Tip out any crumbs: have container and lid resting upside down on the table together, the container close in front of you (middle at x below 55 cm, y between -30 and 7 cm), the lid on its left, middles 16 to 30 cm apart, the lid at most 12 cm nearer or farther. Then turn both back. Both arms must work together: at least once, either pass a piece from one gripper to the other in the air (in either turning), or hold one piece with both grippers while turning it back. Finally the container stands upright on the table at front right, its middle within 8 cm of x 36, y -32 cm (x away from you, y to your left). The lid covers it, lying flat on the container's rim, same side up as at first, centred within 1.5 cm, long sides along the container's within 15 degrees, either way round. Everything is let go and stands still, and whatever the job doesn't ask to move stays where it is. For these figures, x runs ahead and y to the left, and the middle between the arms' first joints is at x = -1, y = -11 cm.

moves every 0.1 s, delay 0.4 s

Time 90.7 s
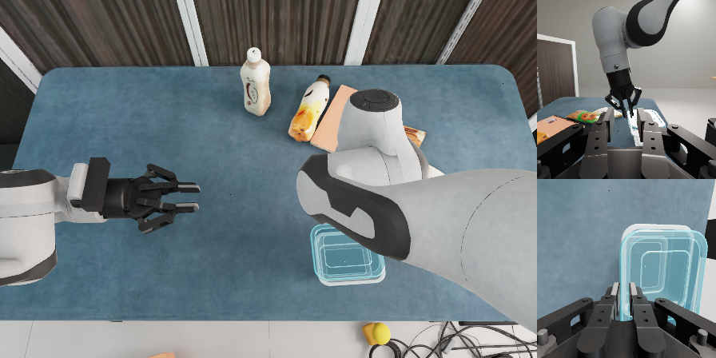C566 R538694312502597476507476403010e556560234 L463660314600501501501499400027e418565244

R501501497
R500501498
hold
hold
hold
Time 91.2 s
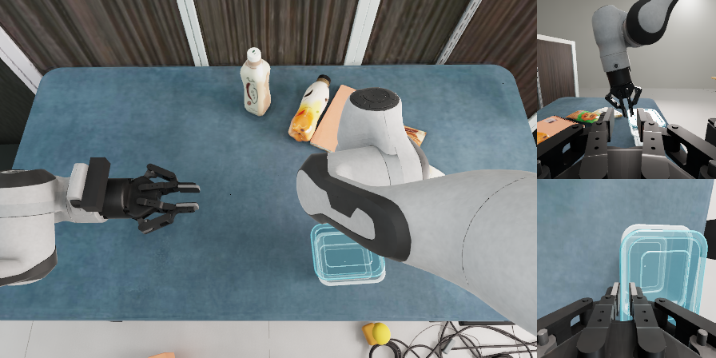C566 R538693312502597476507476403010e556560233 L463660314600501501501500400027e418565244

R502503498
R504506497500501499490
R506510497
R506513498500501498490
R505515499501500498490
R502513502
R500514503501500499490
R499516504
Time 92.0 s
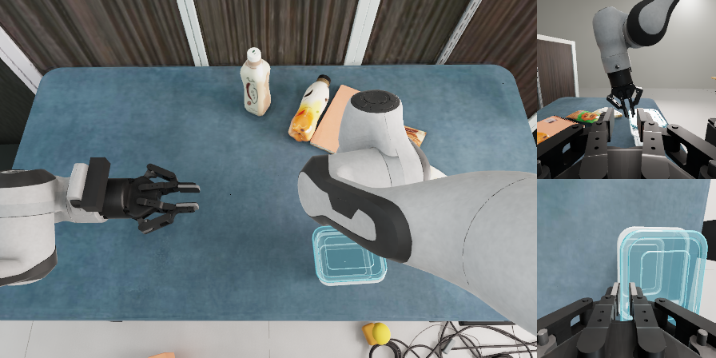C566 R539694311503597475506475403010e556560233 L463660314600501501501500400027e418565244

R499517505
R499519506
R498520506
R498518506
R497515506
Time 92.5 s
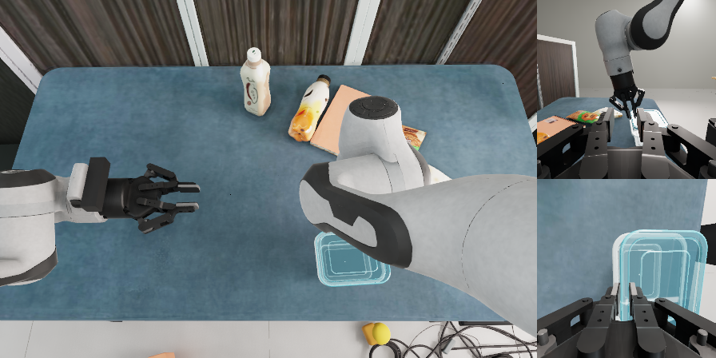C566 R541695309505597475505475403010e556560234 L463660314600501502502500400027e418565244

R497513507
R497511507
R497511507
R497511507
R498510506
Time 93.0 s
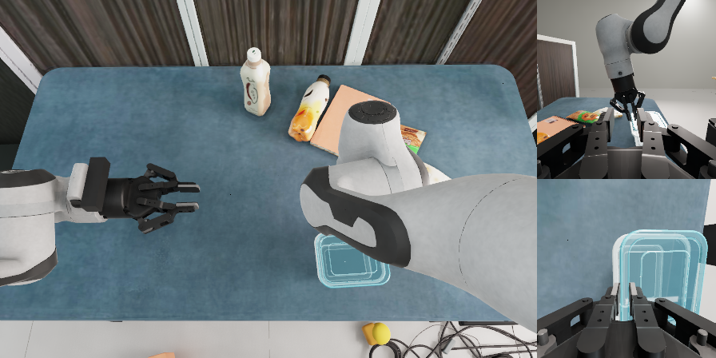C566 R541698309505597475505475403010e556560235 L463660314600501502502500400027e418565244

R498508505
R499504504
R499500504
R499500503
R499500503
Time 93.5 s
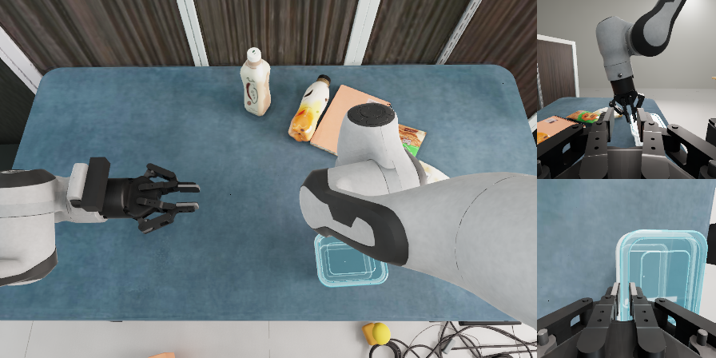C566 R541700309505597476505476403010e556561236 L463660314600501502502500400027e418565244

R500500502
hold
hold
hold
hold
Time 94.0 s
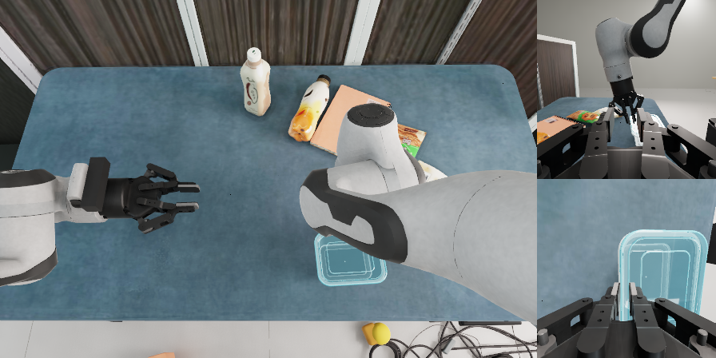C566 R541701310505597476505476403010e556561237 L463660314600501502502500400027e418565244

R500500500500500499514
R500500500500500499507
R500500500500500499507
hold
hold
R500499498
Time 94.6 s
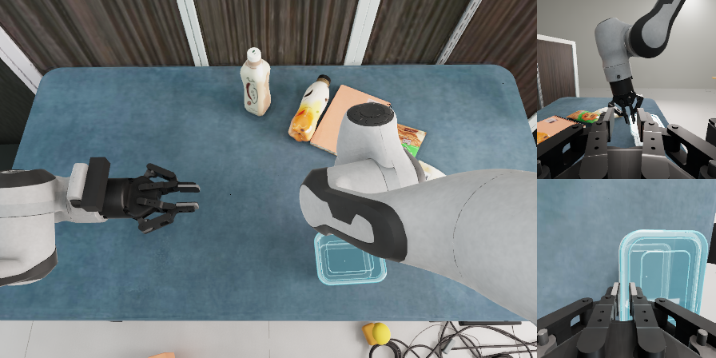C566 R541701311505597476505476403015e556562237 L463660314600501502502500400027e418565244

R500499498
R500499498
R500499498
R500499498
R500499498
R500493498
R500487498
R500476500
R500465502
R499450505
R498439507
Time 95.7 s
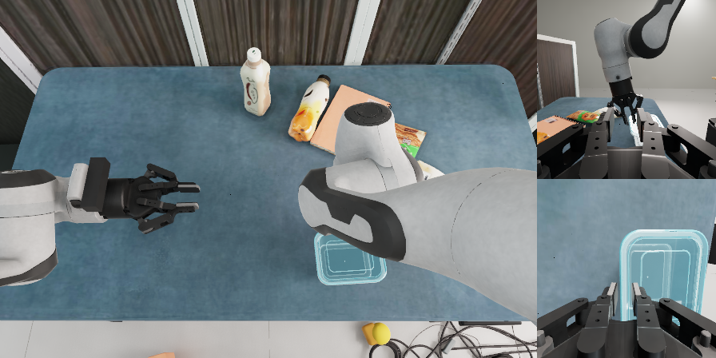C566 R540701311506597476505476403017e556562238 L463660314600501502502500400027e418565244

R495433509
R492431510501500503500
R491442509501500504500
R491453507501499504500
R492471503501499504500
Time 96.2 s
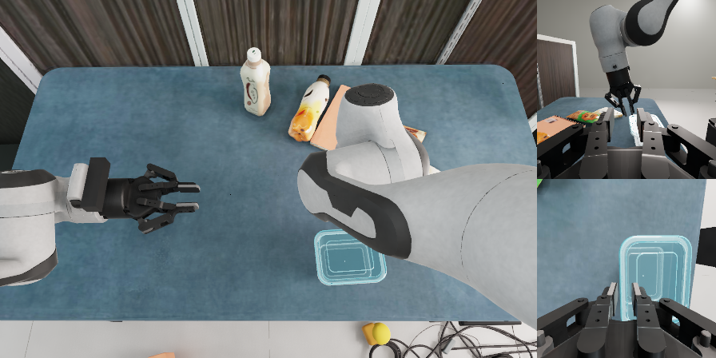C566 R542690313508596475504474403017e556560234 L463660314600501502502500400027e418565244

R492484499500499505500
R493491497500499505500
R493494496499499505500
R493494496500499505500
R493494497500499505500
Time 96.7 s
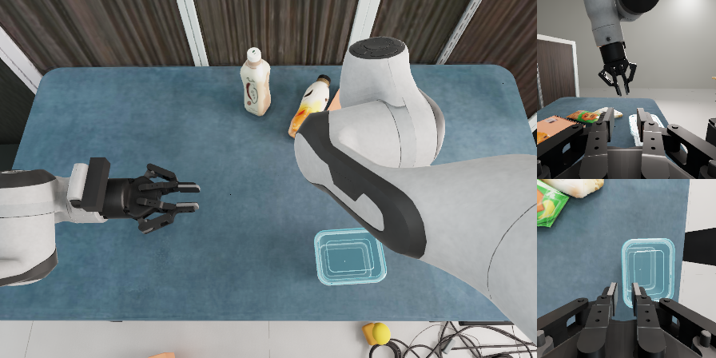C566 R541673317509597476503476403017e555557227 L463660314600501502502500400027e418565244

R495494498500499504500
R498494498
R500495498
R501496498
R502498498
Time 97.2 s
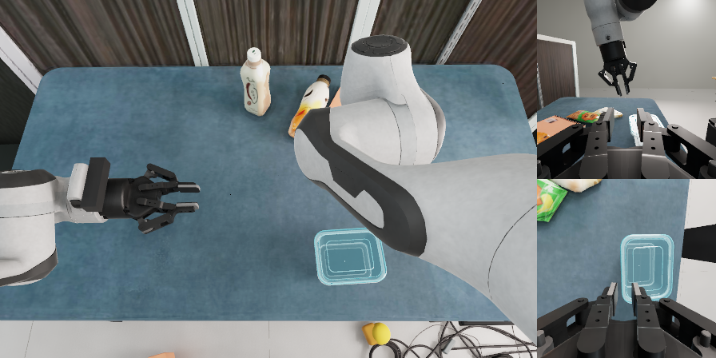C566 R539673317506597475504475403017e555557227 L463660314600501502502500400027e418565244

R502501498
R501502499
R500503499
R500503499
R500503499
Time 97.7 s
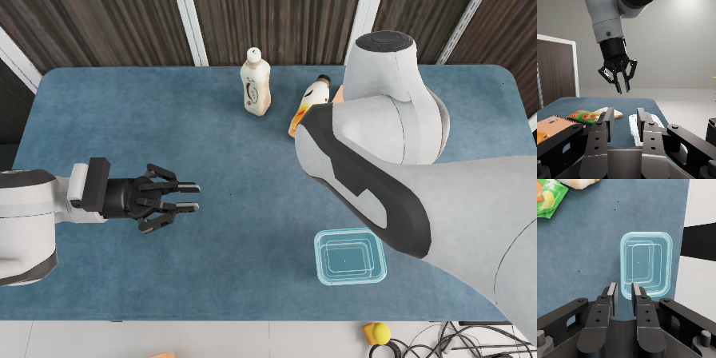C566 R539671317505597476505476403017e555556226 L463660314600501502502500400027e418565244

R500502499
hold
hold
hold
hold
hold
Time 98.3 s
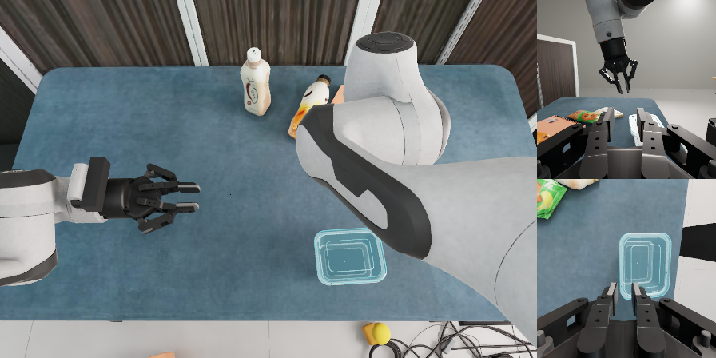C566 R539671316505597475505475403017e555556226 L463660314600501502502500400027e418565244

hold
hold
hold
hold
hold
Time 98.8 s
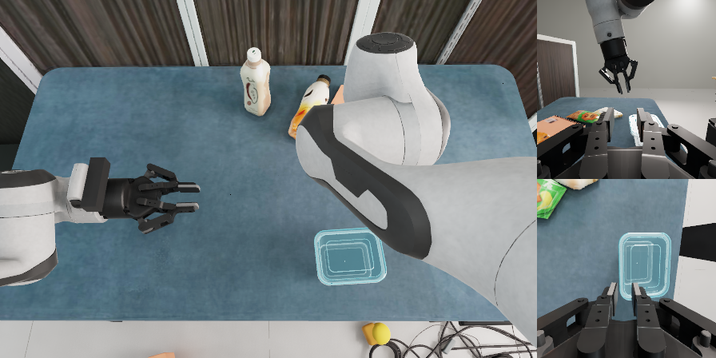C566 R539671316505597475505475403017e555556226 L463660314600501502502500400027e418565244

hold
hold
hold
hold
hold
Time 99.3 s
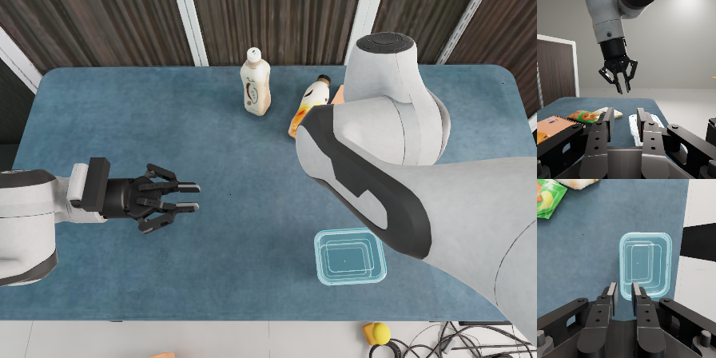C566 R539671316505597476505475403017e555556226 L463660314600501502502500400027e418565244

done
